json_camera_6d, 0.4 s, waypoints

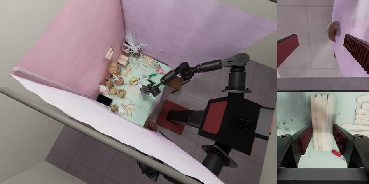R 58 4 1231, -10 15 98, -88 -47 -2, 42. L 24 509 973, 0 21 98, 40 -89 19, 86. Camera 1232, 1 -19 -98
{"right": {"position": [0.058, 0.004, 1.231], "rotation": [-0.454, 0.872, -0.182, -0.885, -0.465, -0.022], "gripper": 0.042}, "left": {"position": [0.024, 0.509, 0.973], "rotation": [-0.915, -0.396, 0.081, 0.404, -0.895, 0.190], "gripper": 0.086}}

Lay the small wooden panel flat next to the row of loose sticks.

{"right": {"position": [0.057, 0.007, 1.236], "rotation": [-0.451, 0.874, -0.180, -0.887, -0.461, -0.018], "gripper": 0.032}, "left": {"position": [0.024, 0.507, 0.972], "rotation": [-0.914, -0.398, 0.081, 0.406, -0.894, 0.189], "gripper": 0.086}}
